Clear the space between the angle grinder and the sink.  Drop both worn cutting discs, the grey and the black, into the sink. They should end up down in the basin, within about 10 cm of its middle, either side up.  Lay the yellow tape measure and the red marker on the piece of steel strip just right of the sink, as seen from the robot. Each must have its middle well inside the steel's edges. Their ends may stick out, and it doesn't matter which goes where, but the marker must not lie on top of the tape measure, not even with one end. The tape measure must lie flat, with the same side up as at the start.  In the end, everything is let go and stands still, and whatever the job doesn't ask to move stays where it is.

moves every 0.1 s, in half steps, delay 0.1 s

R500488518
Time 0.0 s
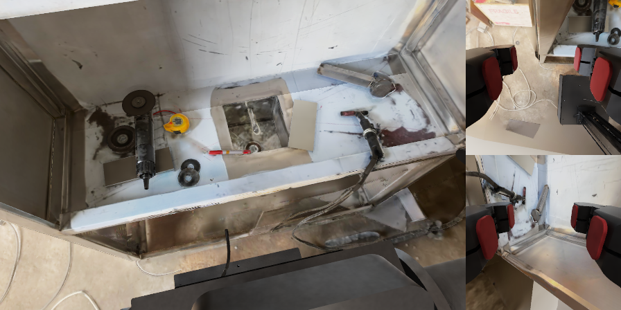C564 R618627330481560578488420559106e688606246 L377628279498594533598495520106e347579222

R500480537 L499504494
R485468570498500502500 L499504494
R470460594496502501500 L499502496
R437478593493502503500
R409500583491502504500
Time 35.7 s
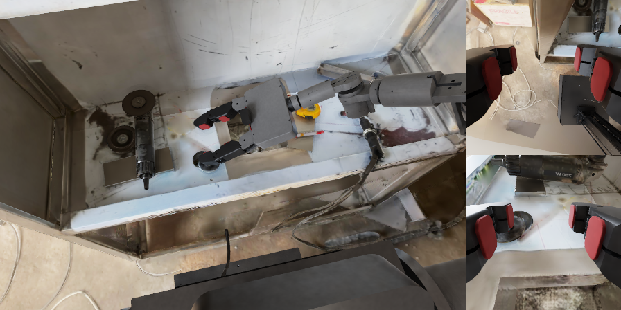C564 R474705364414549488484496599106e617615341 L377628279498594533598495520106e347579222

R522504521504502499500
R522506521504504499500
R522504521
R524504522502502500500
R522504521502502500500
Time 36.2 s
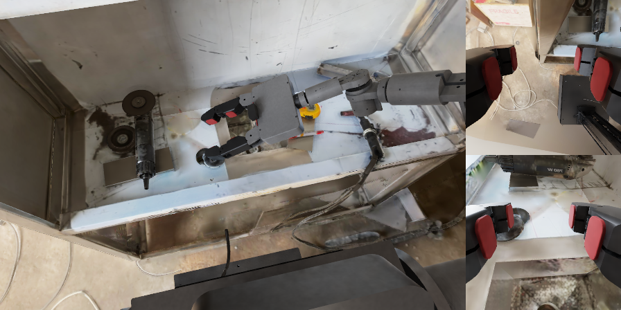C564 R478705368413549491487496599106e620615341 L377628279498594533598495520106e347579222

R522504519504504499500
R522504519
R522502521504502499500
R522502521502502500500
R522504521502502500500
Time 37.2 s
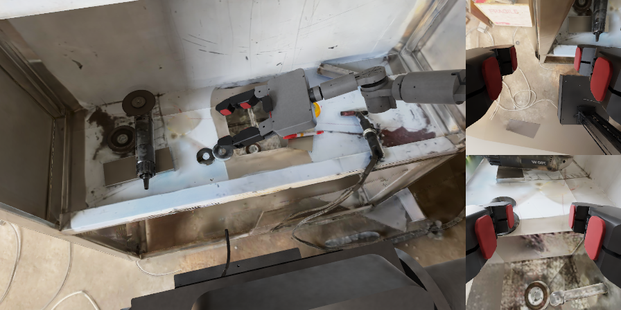C564 R489706378413550497494496600106e626614339 L377628279498594533598495520106e347579222

R520502521502502500500
R521502517502504498500
R521500519
R522498521502502500500
R503474505506496501500
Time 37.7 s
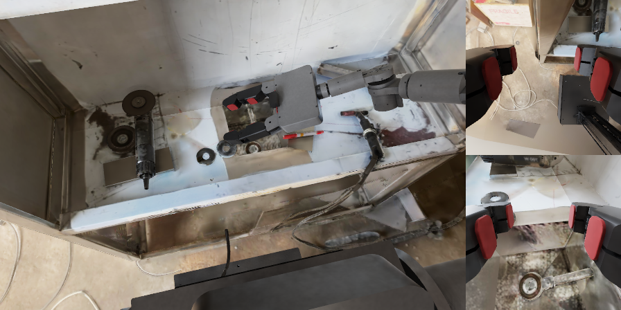C564 R495706383413550500497495600106e629613339 L377628279498594533598495520106e347579222

R486452489510492500500
R456464466522480501500
R431478450530470502500
R426490443531468500500e445498511
R428492444526470502500
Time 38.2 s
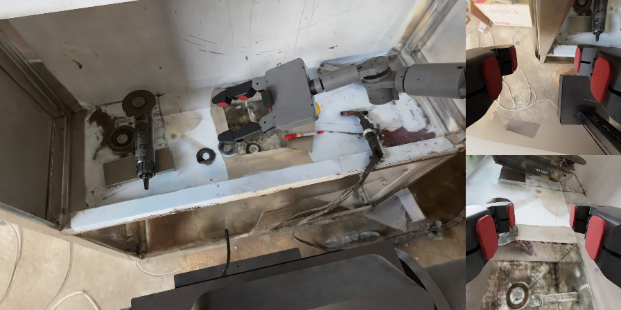C564 R486699377413550495482477596106e625611339 L377628279498594533598495520106e347579222

R447492460520478502500
R465494474512486501500
R484498486506494499500
R497500497
hold
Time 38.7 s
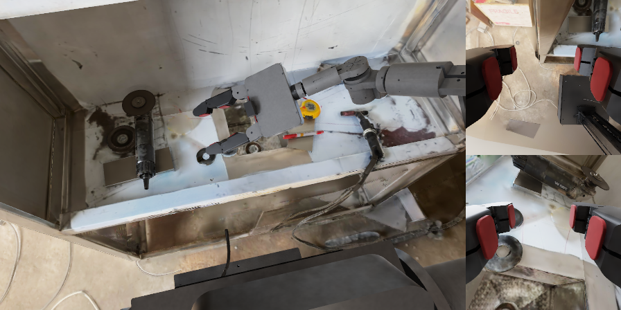C564 R476699368414550489468466588106e617611341 L377628279498594533598495520106e347579222

hold
hold
hold
R503514495
R507528487
R508526493
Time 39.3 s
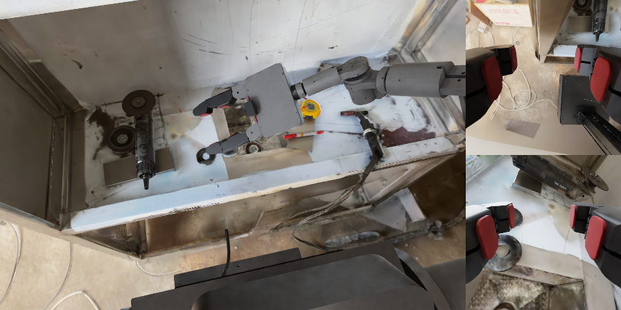C564 R476700369414550490469464588106e617611341 L377628279498594533598495520106e347579222

R508520502
R517508514
R529506518
R538506524
R541504527
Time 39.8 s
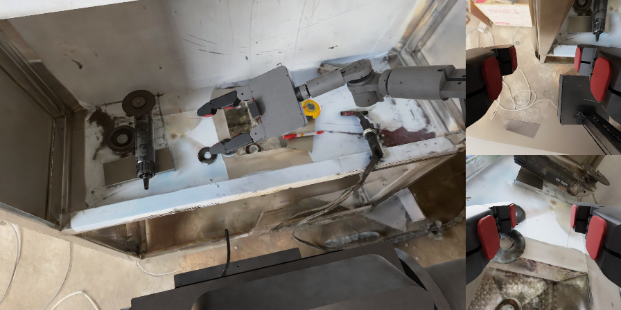C564 R480701370414549489469466589106e619613341 L377628279498594533598495520106e347579222

R543504528
R543502528
R543504528
R543504528
R536490522
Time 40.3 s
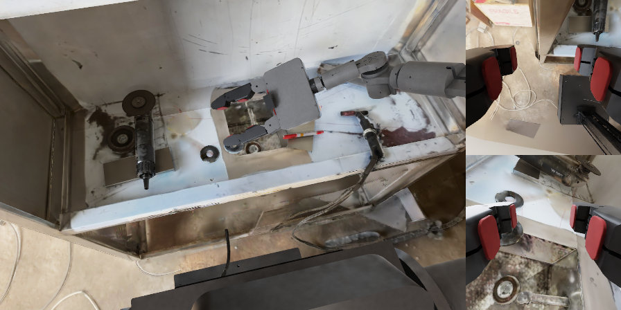C564 R490701377414549489469466589106e622614340 L377628279498594533598495520106e347579222

R531476519
R481472486
R434472453
R404486434
R392498430e458488503
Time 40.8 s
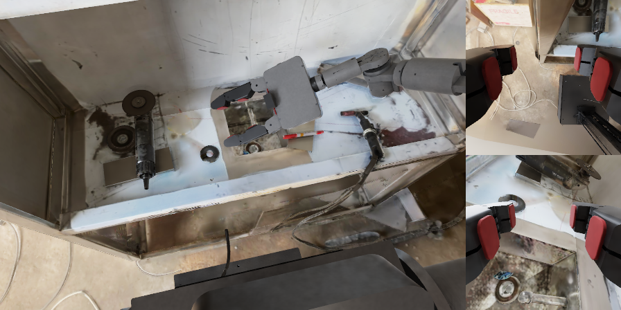C564 R487698373414551489468465588106e622611340 L377628279498594533598495520106e347579222

R395502428
R400502432
R426504453
R449502469
R477500483
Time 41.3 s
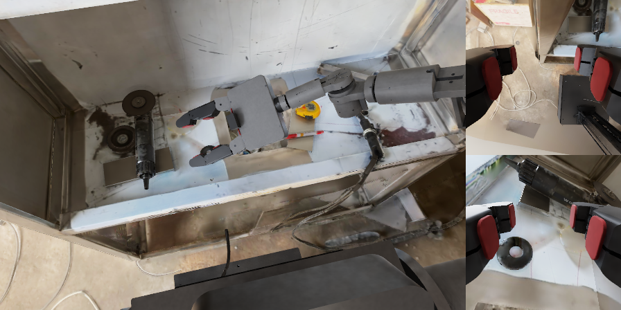C564 R463698358414550489468464588106e612610341 L377628279498594533598495520106e347579222

R495500497
hold
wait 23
R511512506
R523522515
R519524514
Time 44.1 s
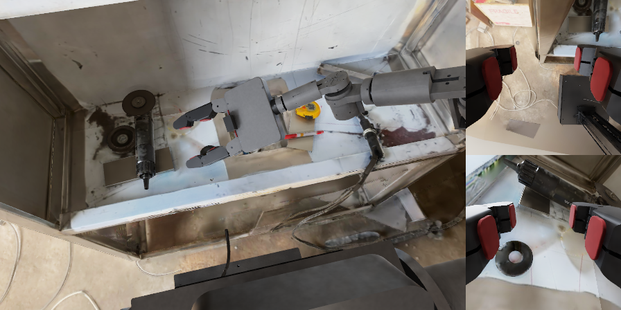C564 R463699358414550490469465588106e612611341 L377628279498594533598495520106e347579222

R510522508
R511514506
R516508514
R519506516
R521502517502500500500
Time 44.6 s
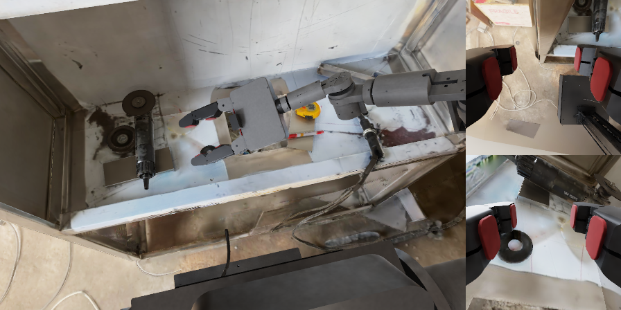C564 R466702360414549489469466589106e613613341 L377628279498594533598495520106e347579222

R522504519
R522504521502502500500
R521502519
R520504521504502499500
R522504521
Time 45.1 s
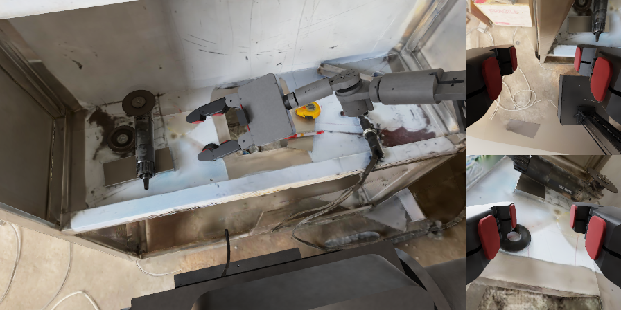C564 R471702364413549490471467590106e616613341 L377628279498594533598495520106e347579222

R522504521504502499500
R522504521
R522504521504502499500
R522504521
R524504522
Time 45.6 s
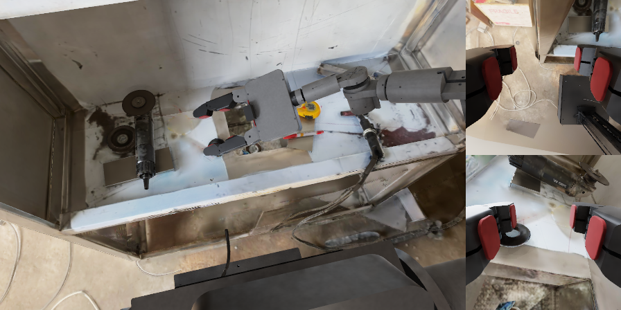C564 R475701368413549492473467591106e619613341 L377628279498594533598495520106e347579222

R522504519504500501500
R522504519504502499500
R522506521
R524506522504500499500
R524504522
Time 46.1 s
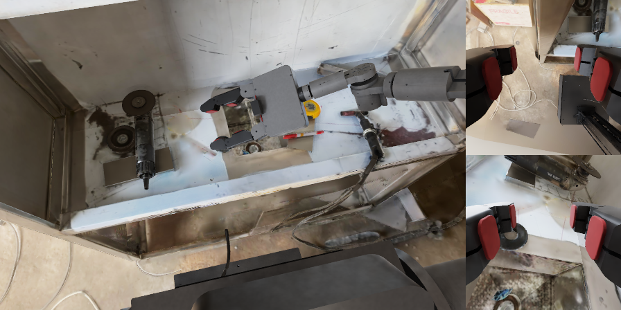C564 R480701373413549495475467591106e622612340 L377628279498594533598495520106e347579222

R522504519504502499500
R522504519
R522504521504502499500
R522504521
R524506522
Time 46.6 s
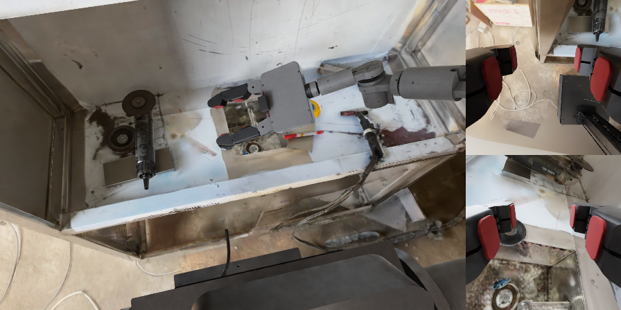C564 R486701378413549497478467592106e625612340 L377628279498594533598495520106e347579222

R522504521504502499500
R522504519
R522504519
R522504521504500499500
R522506519504502499500
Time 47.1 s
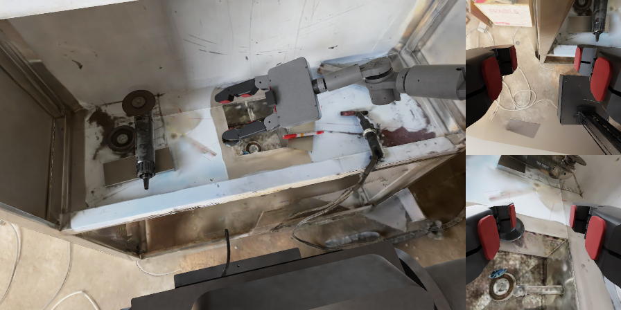C564 R491701383413549499480467592106e627612339 L377628279498594533598495520106e347579222

R522504519
R521484519
R517464514
R512426509
R510398512
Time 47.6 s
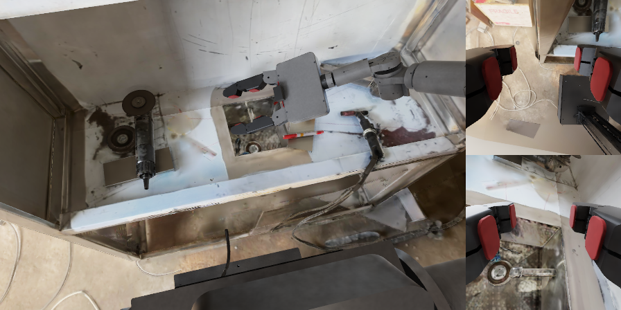C564 R497701387414551501480465592106e629611339 L377628279498594533598495520106e347579222

R508416510
R507442506
R503470503
R502494500
hold
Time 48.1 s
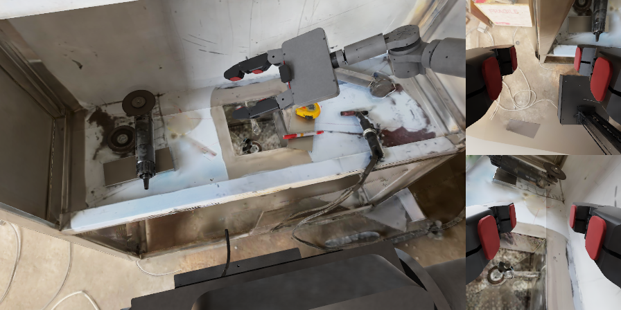C564 R498682390414550501480465591106e630600336 L377628279498594533598495520106e347579222

hold
hold
hold
hold
hold
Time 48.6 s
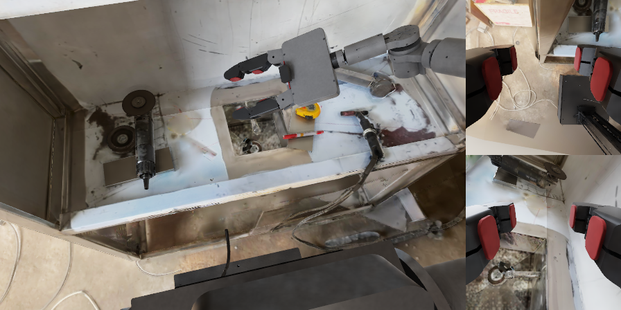C564 R498682389414550501480465591106e630600336 L377628279498594533598495520106e347579222

hold
hold
hold
hold
hold
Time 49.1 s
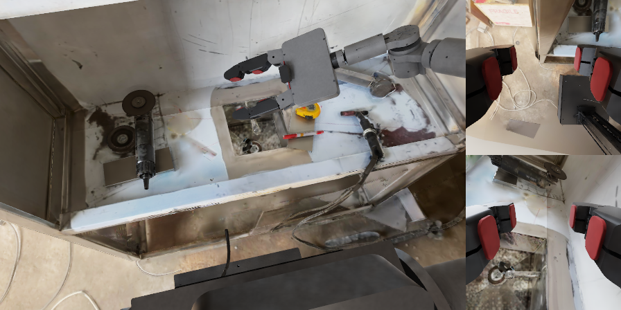C564 R498682389414550501480465591106e630600336 L377628279498594533598495520106e347579222

hold
hold
hold
hold
hold
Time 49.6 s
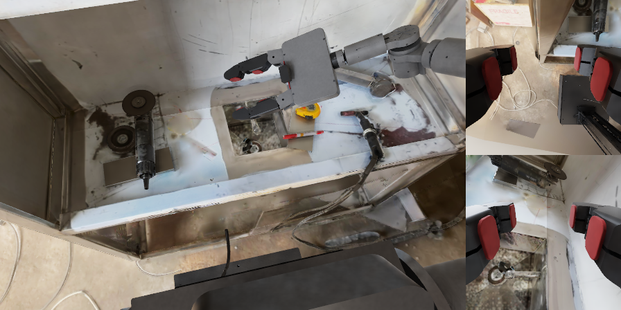C564 R498682389414550501480465591106e630600336 L377628279498594533598495520106e347579222

done
